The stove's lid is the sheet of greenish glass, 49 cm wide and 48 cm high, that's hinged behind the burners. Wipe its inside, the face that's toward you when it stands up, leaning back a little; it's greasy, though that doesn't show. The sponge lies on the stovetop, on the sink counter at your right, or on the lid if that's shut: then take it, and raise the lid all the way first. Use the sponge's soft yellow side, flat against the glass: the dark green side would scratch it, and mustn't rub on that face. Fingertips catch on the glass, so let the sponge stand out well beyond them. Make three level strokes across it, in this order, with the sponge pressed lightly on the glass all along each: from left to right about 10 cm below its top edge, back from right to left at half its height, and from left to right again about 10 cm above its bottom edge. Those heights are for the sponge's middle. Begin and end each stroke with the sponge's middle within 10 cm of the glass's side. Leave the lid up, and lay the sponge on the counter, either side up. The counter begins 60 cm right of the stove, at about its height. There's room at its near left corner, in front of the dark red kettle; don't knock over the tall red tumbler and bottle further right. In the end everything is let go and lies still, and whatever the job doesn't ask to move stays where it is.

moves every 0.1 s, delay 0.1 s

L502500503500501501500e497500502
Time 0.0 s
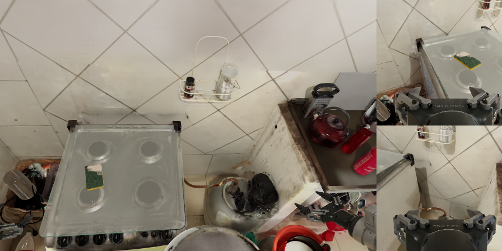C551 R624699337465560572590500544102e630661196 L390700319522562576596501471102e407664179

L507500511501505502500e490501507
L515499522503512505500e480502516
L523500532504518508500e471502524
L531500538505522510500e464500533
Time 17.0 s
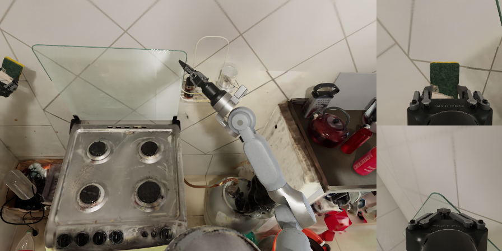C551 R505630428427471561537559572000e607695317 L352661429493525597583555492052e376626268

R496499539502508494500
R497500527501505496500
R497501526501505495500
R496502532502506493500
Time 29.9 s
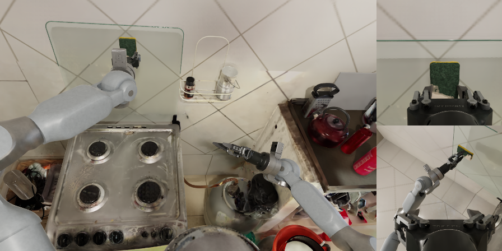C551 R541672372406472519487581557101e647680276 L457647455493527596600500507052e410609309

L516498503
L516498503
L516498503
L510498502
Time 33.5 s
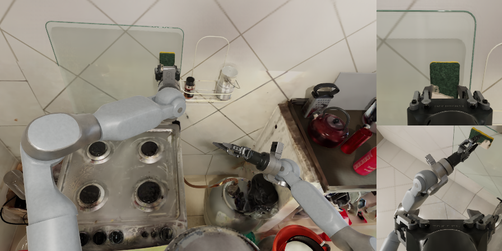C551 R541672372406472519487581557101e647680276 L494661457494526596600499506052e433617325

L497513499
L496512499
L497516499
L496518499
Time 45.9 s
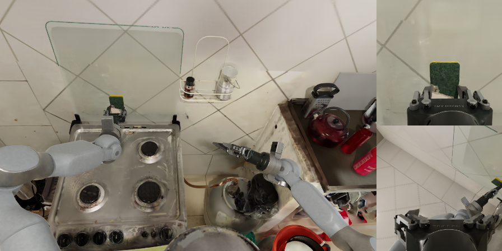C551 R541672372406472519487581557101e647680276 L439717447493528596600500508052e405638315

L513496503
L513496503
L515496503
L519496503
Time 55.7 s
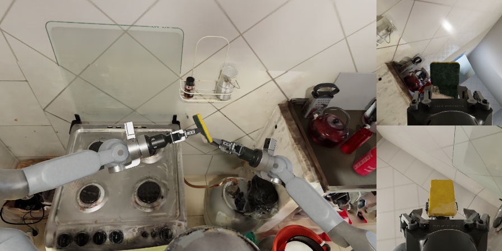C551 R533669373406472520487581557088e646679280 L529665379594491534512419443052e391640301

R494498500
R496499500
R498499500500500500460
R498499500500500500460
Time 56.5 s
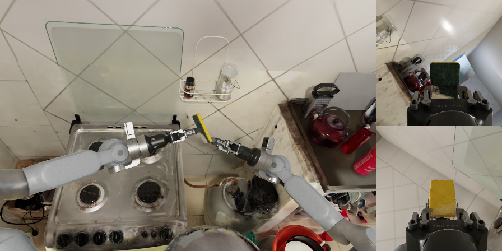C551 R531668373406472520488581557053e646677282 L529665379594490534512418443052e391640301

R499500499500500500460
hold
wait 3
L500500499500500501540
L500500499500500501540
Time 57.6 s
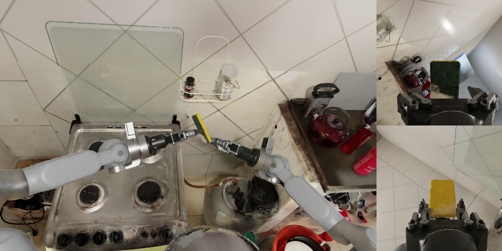C551 R531668373406472520488581557053e646677282 L529665379594491534512418443098e391640301

hold
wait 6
R504504505501501499490e500501499
R517516516502505494490e502501495
R537533531504512488490e505500487
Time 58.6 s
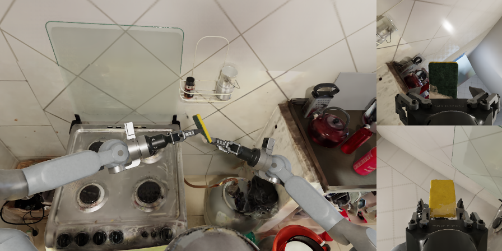C551 R532670375406474521490581558053e646677281 L529665379594491534513418444101e390640301

R561549545505518482490e507498481
R586563553505522477490e509496477
R611571555504524473490e509493475
R635575550503526468490e510490473
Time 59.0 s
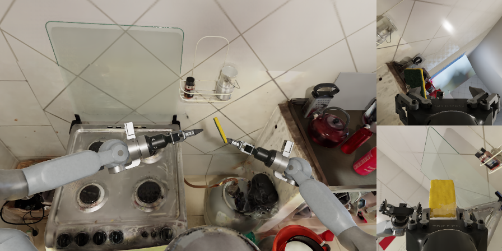C551 R559692391410498543527575560053e648676274 L529665379594491534513418444101e390640301

R590543529501517480490e506493483
R600539520500516480490e506491484
R635550515500520470490e507487481
R608535511499516478490e506488485
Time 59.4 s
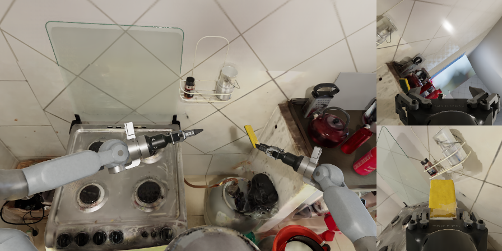C551 R603715401429528565567557548053e651673266 L529665379594491534513418444101e390640301

R608523501498514479490e505487488
R635529490496517472490e506485486
R606516492498514480490e505487489
R594506486497511482490e504488492
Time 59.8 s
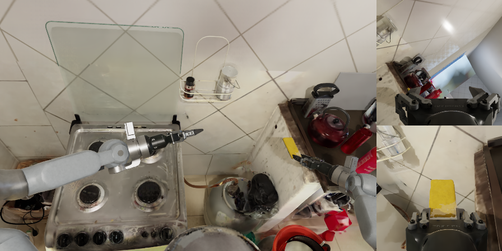C551 R651728399459551575591531528053e653668260 L529665379594491534513418444101e390640301

R607508477495512477490e504487493
R618499474495514477490e504484493
R585494478496510483490e503487496
R550496485498506490490e502492498
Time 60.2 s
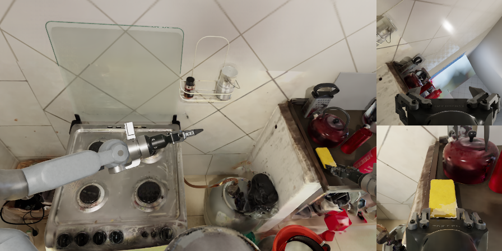C551 R691731389488565575599505512053e654663257 L529665379594491534513418444101e390640301

R520496494499502496490e501497499
R505499498
R500497501
hold
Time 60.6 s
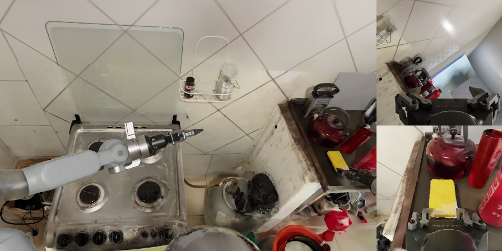C551 R699730385495567574600499508053e655662257 L529665379594491534513418444101e390640301

hold
R500501501
R500503501
R500505500
R500505500
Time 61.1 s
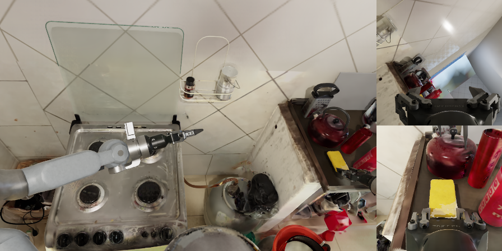C551 R699730386495567574600499508053e654662257 L529665379594491534513418444101e390640301

R500505500
R499505501
R499506500
R500504500
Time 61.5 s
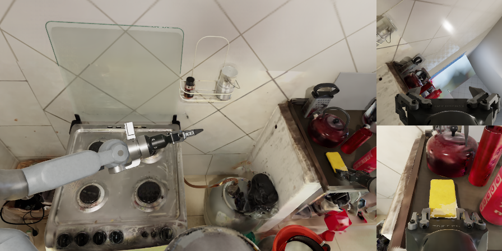C551 R699732386494567574600499508053e654663258 L529665379594491534513418444101e390640301

R501504500
R500505501
R499505501
R500504500
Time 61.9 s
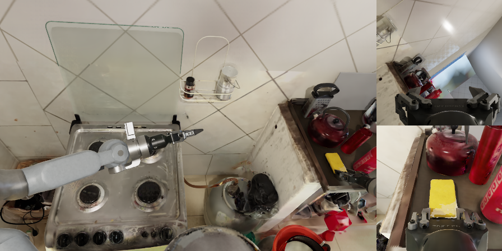C551 R699734386494567574600499508053e654664258 L529665379594491534513418444101e390640301

R500503500
R500504500
R500504501
R500504501
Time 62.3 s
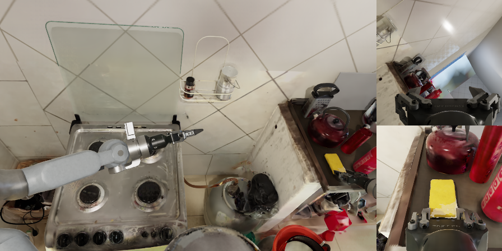C551 R699736386495567574600499508053e654665258 L529665379594491534513418444101e390640301

R499503501
R499504500
R500504500
R500504500
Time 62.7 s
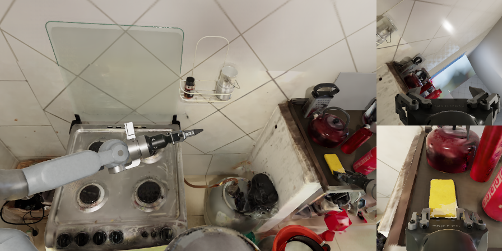C551 R699737386494567574600499508053e654666258 L529665379594491534513418444101e390640301

R500504501
R500504500
R500505500
R499504499
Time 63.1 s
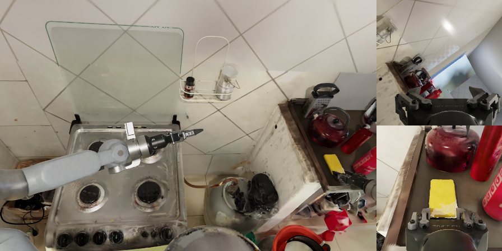C551 R699738386494567574600499508053e653667259 L529665379594491534513418444101e390640301

R500500500
hold
hold
hold
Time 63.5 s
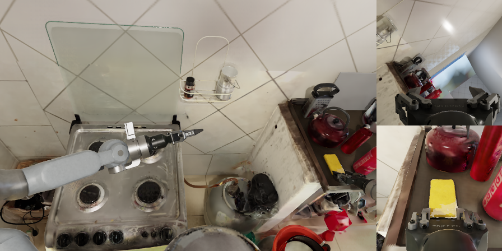C551 R699738386494567574600499508053e653667259 L529665379594491534513418444101e390640301

hold
R500501500500500500540
R500501500500500500540
R500501500500500500540
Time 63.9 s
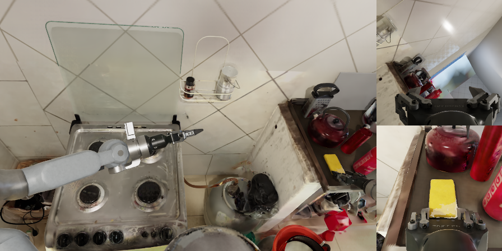C551 R699738386494567574600499508066e653667259 L529665379594491534513418444101e390640301

R500500500500500500525
R500500500500500500511
hold
hold
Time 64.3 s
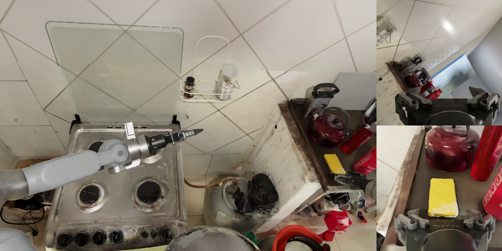C551 R700738386494567574600499508101e653667258 L529665379594491534513418444101e390640301

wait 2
R501486489
R502472478
R504464473
R502465472
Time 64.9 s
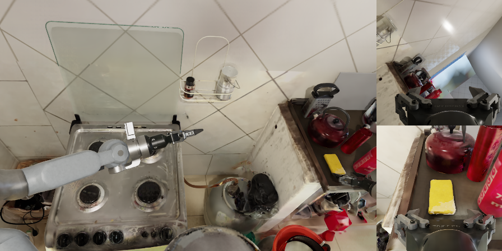C551 R700732381495567574600499508101e654662253 L529665379594491534513418444101e390640301

R501477483
R500489496
R498499500
hold
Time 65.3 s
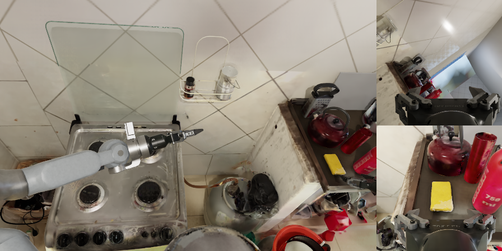C551 R701724375495567574600499508101e654664246 L529665379594491534513418444101e390640301

hold
hold
hold
hold
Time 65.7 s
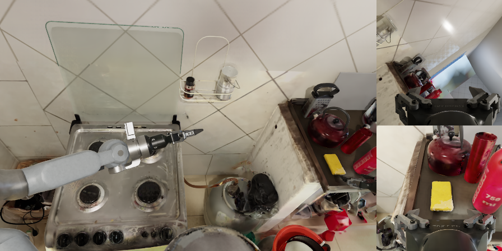C551 R700724375495567574600499508101e654664246 L529665379594491534513418444101e390640301

hold
hold
hold
hold
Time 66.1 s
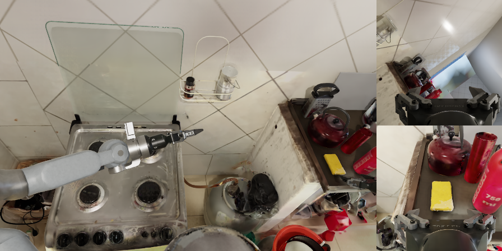C551 R700724375494567574600499508101e654664246 L529665379594491534513418444101e390640301

hold
hold
hold
hold
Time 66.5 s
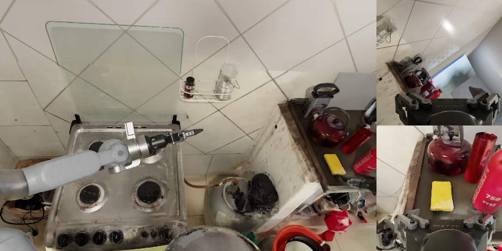C551 R700724375494567574600499508101e654664246 L529665379594491534513418444101e390640301

done
